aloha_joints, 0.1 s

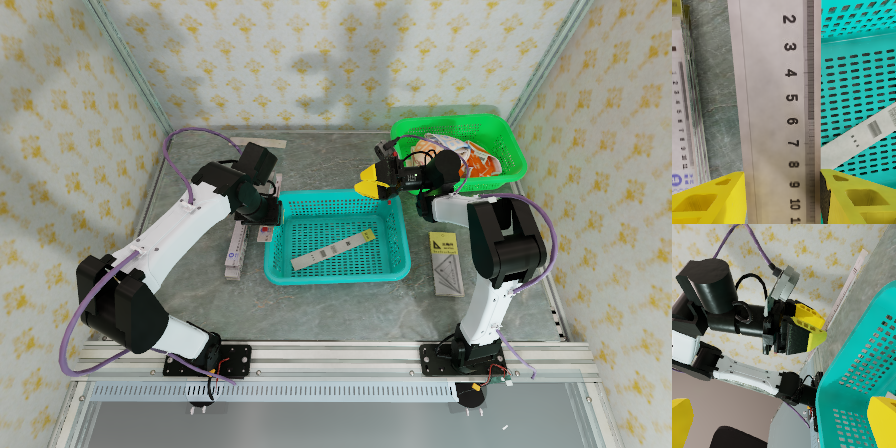R joints 11 111 59 73 -85 89, 355 -63 233, -12 99 4, 35 8 -93, 93. L joints -22 87 77 -62 -2 -22, 302 165 163, 29 -10 -95, -7 -99 8, 34. Camera -112 3 855, 50 -1 -87, 0 -100 0
[-0.384, 1.524, 1.342, -1.077, -0.032, -0.383, 0.37, 0.197, 1.938, 1.033, 1.268, -1.477, 1.562, 1.00]

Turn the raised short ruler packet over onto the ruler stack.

[-0.383, 1.542, 1.357, -1.184, -0.087, -0.377, 0.30, 0.197, 1.938, 1.033, 1.268, -1.477, 1.562, 0.99]
